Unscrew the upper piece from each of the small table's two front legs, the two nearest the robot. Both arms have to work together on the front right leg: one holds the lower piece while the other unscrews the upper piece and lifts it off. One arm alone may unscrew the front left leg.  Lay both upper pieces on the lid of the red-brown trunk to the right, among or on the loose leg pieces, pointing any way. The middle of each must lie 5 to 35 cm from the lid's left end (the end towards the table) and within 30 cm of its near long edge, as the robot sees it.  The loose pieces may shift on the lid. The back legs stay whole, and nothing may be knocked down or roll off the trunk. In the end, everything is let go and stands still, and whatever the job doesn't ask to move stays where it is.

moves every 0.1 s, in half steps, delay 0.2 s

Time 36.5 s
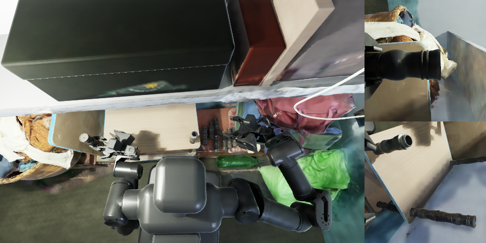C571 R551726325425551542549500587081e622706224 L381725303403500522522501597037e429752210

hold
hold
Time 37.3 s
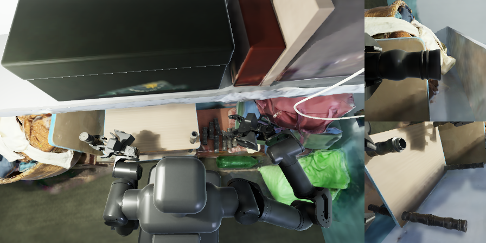C571 R546723326419546538542500591081e622705228 L382723307406500533533500594037e427751208

R423464511508472520500 L528480548500548500490
R415464511505470522500 L536480546500550502490e421460467
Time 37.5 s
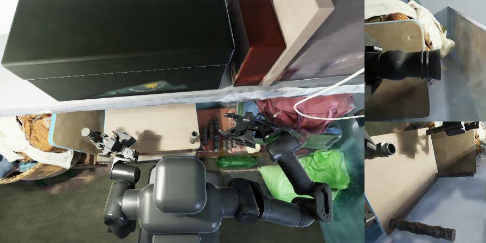C571 R539719327413539532534500594081e624702233 L385722312413501549549500587037e423749205

R427472512504476519500 L542482541500548502490e417454468
R453488507502484511500e490524553 L524490522500528502490
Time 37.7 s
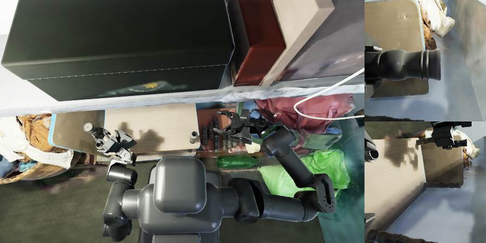C571 R532715328409532525526500596081e625697239 L388720316420501561561500580037e418747203

R434476511503478515500e461614559 L531492518500528500490
R404456516505472524500 L556494532500544500490
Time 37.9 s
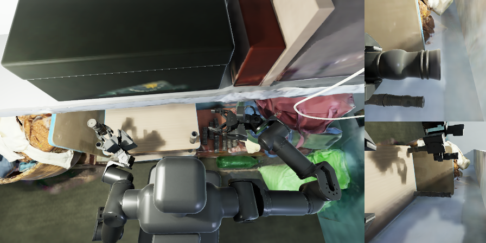C571 R526714328405527517518501598081e624696248 L392719320431500573573500569037e410742200

R391452517504472526500 L571492529501548502490
R392460515503474523500 L576498524500548502490
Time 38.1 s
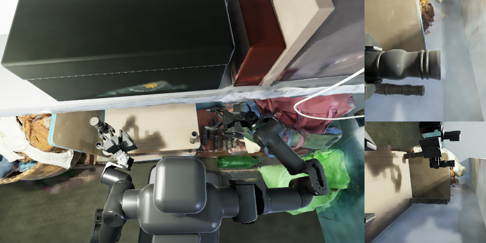C571 R520713329403522510511501599081e621704252 L396718323441501580580500559037e408740198

R392472515502474519500 L586500520500550500490e452458487
R392478515500474516500 L590500519500550500490e450462496
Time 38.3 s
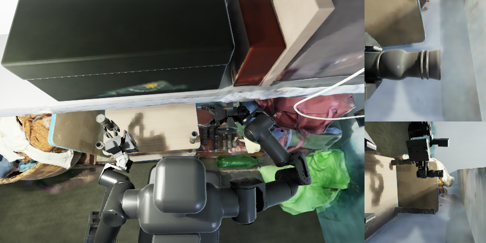C571 R509709331401513501501501600081e613715262 L404718326456500590590500544037e404736196

R392484515499476514500 L594504518498550500490
R392488513499478514500 L592504518500548500490
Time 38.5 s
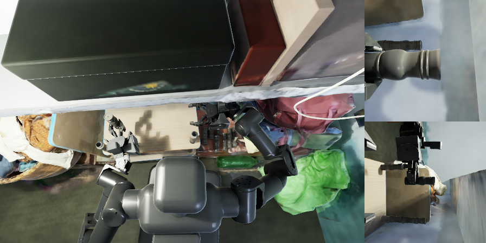C571 R496706332401506490490500599081e602722273 L416717329479500598598500521037e398732195

R396492512497480512500 L590502517500550500490
R398492513498482510500 L592506518498550500490
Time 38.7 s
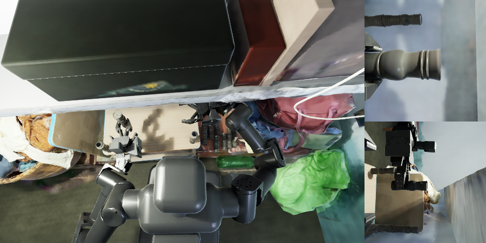C571 R485705334402501482482500598081e593726281 L426717331497500600600500503037e394729196

R409494511498484508500e405514545 L584500518500546500490
R418496509498486508500e413508537 L582500517502544500490
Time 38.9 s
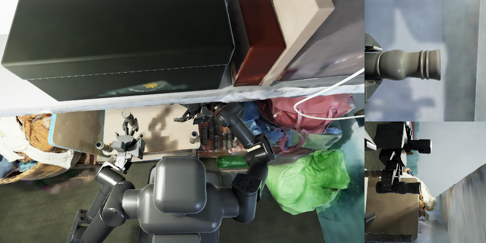C571 R475704335403498476476500597081e583727286 L436718332516501599599500484037e390728200

R440498509497490505500 L556502513502530500490
R460498505499492504500 L535502508500518500490
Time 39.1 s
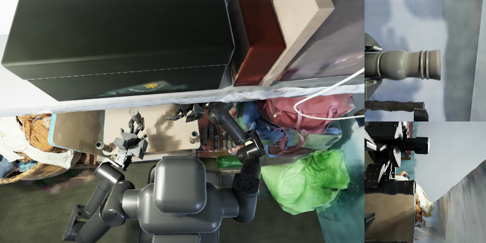C571 R469704336404496472472500596081e577728290 L443718334528500596596500472037e387728204

R481498504 L518502504498508500490
R492500500 L506502501
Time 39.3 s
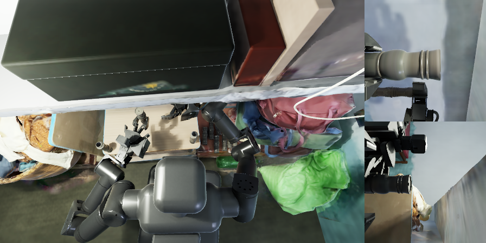C571 R463704337405494468468500595081e570728292 L449718335538500592592500462037e385728208

hold
hold
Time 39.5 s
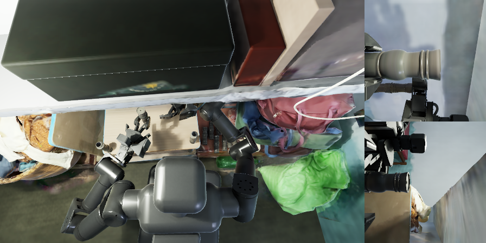C571 R462704337406493468468500595081e569728293 L450718335539500592592500461037e384728209

hold
R479498493
R462498487
R440496477500500500485
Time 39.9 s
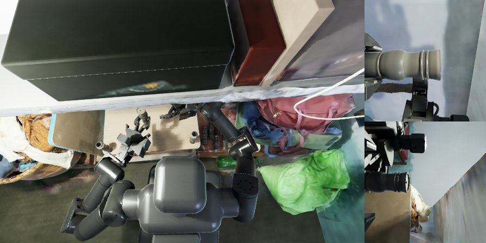C571 R461704337406493468468500595081e569728293 L450718335539500592592500461037e384728209

R428494473500500500485
R435492470500498500482
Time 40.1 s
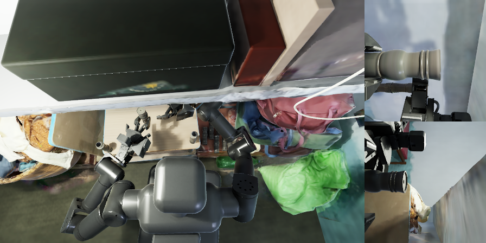C571 R457704336405493468468500595079e566728293 L450718335539500592592500461037e384728209

R448494477500498500490e480488514
R472498489500500500460e495486511 Le491492504
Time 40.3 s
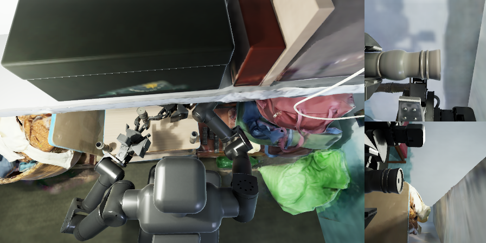C571 R448703333405493468468500595065e562728294 L450718335539500592592500461037e384728209

R491502496500500498460 Le491492504
R502502500500500500460
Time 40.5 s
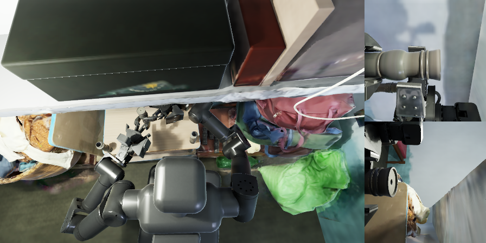C571 R445702331406493468468500595050e561727295 L450718335539500592592500461037e384727210

R502500500500500500465
R502500500500500500464
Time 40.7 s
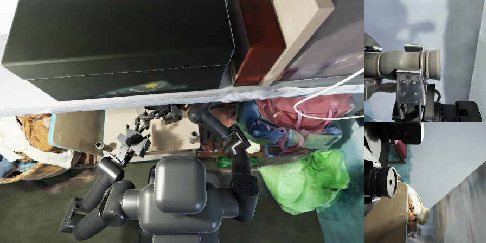C571 R445702331406493468468500595036e561727295 L450718335539500592592500461037e383727210

R502500500500500500464
L500500500500500500540
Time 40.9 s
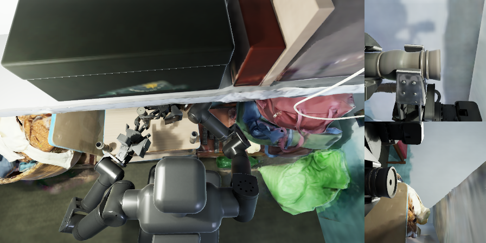C571 R445702331406493468468500595036e561727295 L450718335539500592592500461037e383727210

L500500500500500500540
L498500500500500500540
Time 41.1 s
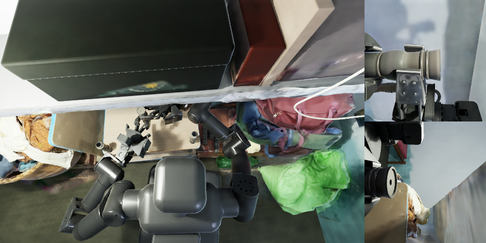C571 R445703331406493468468500595036e561727295 L450718335539500592592500461040e383727210

L498500500500500500523
R514498510500502500490e520482509 L493496486502500500510
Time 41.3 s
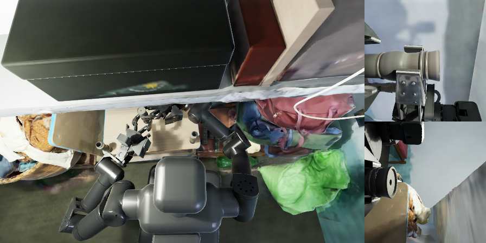C571 R445703331405493468468500595036e561727295 L450718335539501592592500461073e383727210

R528498519500502498490e533478510 L487492470
R554506540502506492490 L478490447e504454429
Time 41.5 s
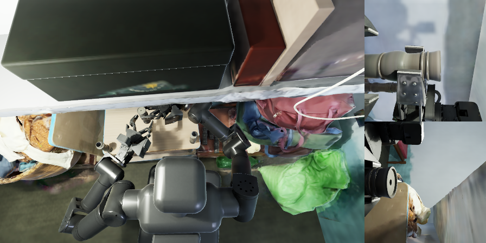C571 R446702331406492468468500595036e563726296 L449718334539500592592500461082e383726208

R570504550502510492490 L471486433e516442407
R586506545502510490490 L475490443
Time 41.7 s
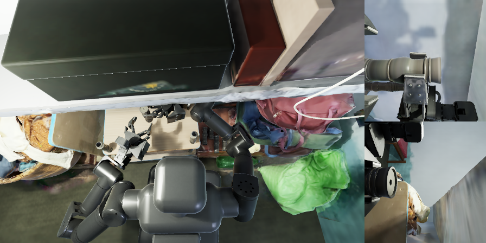C571 R449702334405494469469500595036e565724297 L448718331540500592592500460083e384723203

R592506528502506490490 L479494458
R608510505505506487490 L489496479
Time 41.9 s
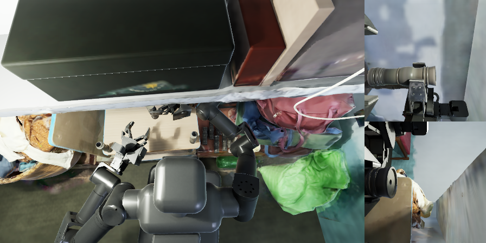C571 R459703340404498473473500596036e572722296 L445716323540500592592500460083e386717193

R620514487506504485490 L495498495
R629520475504502482490 Le488488505
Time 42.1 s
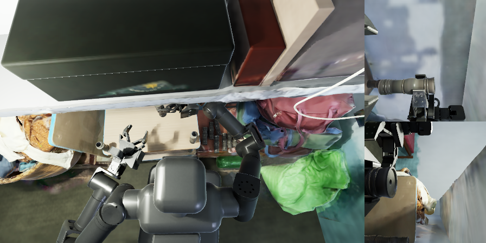C571 R470704341403502475475500597036e581720294 L443716320539500592592500461083e388715189

R632522472502502482490 Le486486507
R634522470505504481490
